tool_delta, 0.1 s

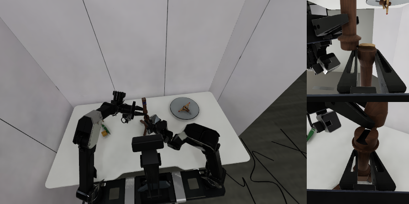R -63 690 454, -64 18 75, 76 0 65, 22. L -77 641 484, 94 33 3, -3 2 100, 29. Camera 809, -3 75 66, 100 3 0

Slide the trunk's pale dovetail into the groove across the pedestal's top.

R499503501498499500478 L499503499500499502471
